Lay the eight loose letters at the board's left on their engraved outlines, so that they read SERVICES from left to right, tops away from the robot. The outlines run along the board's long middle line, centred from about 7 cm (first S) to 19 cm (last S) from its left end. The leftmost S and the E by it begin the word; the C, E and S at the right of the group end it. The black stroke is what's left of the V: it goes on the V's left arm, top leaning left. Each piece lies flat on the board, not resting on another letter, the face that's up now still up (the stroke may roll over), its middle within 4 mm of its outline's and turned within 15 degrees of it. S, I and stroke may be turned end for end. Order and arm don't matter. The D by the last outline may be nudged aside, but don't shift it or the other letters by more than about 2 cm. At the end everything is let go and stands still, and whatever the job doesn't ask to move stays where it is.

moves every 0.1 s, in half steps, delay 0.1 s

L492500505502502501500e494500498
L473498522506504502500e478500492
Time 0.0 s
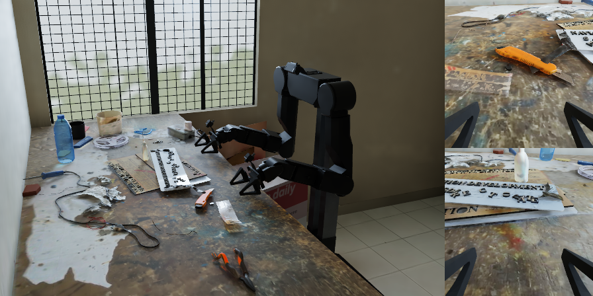C520 R466688746413537468465499594100e572698797 L508689636414539468466501594100e620698666

L441492542512508502500e449500481
L408488568516516502500e420498470
L390486587517522500500e400492465
L383486601518524496500e387482460
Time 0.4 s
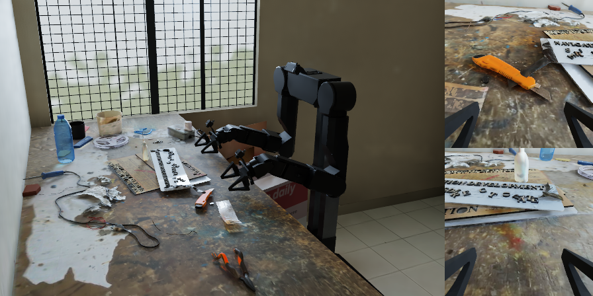C520 R466688746413537468465499594100e572698797 L496686645411539477472491596100e609697663

L382488614515526493500e375472457
L386486622511528489500e369458457
L397492620505526481500e366444458
L410498609498522478500e368432459
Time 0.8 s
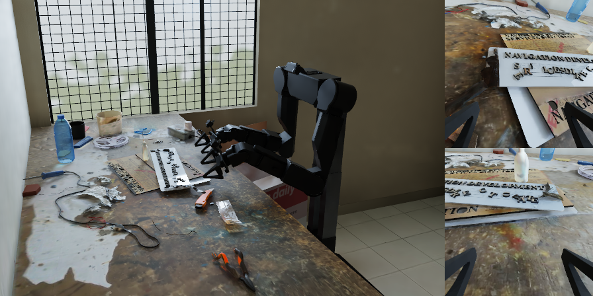C520 R466688746413537468465499594100e572698797 L473681667411545498488480597100e585691654

L424502593491518478500e375422464
L441510572486514474500e388416469
L453514546482508474500e400412475
L457512522478502479500e413414480
